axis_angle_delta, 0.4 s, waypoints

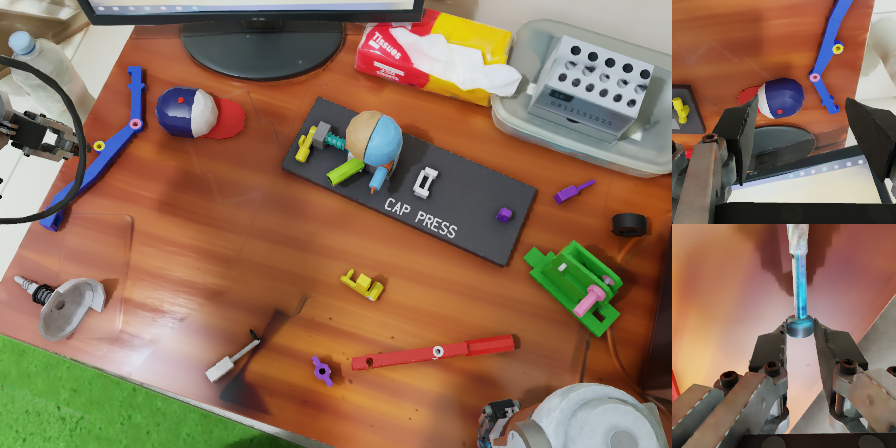R 279 -171 39, -4 5 -100, -88 -48 1, 16. L 431 387 207, 31 -4 -95, 11 99 -1, 55. Camera 240 4 842, 29 10 -95, 32 -95 0

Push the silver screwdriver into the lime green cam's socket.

right position: 0.7 0.2 1.8; rotation: 0.32 -0.90 0.30 0.7; gripper: 0.0
left position: 0.0 0.0 0.0; rotation: 0.95 0.11 -0.28 0.1; gripper: 5.5
